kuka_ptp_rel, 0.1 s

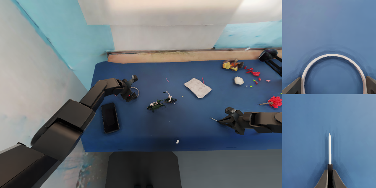R joints -2 58 31 -70 -17 46 6, 395 -416 14, 26 41 -88, 86 -51 1, 6. L joints 26 -13 -29 57 11 -42 -36, 584 75 11, 29 -50 -82, -87 -50 0, 80. Torso joints 12. Base. Camera 217 23 624, 50 0 -87, 0 -100 0

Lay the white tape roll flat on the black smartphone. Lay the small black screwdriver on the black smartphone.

R: PTP_REL {A1 0.17, A2 -0.01, A3 0.07, A4 -0.18, A5 -1.38, A6 -0.08, A7 1.19}
R: GRIP(0.0)
L: PTP_REL {A1 -0.34, A2 0.00, A3 0.15, A4 1.32, A5 1.08, A6 -0.10, A7 -2.23}
L: GRIP(74.9)
